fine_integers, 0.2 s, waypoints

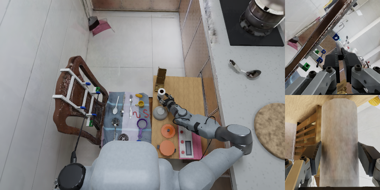R 587 -152 187, 75 45 -49, -53 85 -2, 52. L 113 307 474, 99 11 8, 0 -57 82, 6. Camera 28 -34 1420, 41 2 -91, 5 -100 1
58725,-15196,18682,-5857,20153,3132,5187,11293,30738,47434,15383,9276,17667,614

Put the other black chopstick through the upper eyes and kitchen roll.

57670,-12440,22608,-6608,19260,2765,1077,11288,30739,47424,15389,9276,17670,0
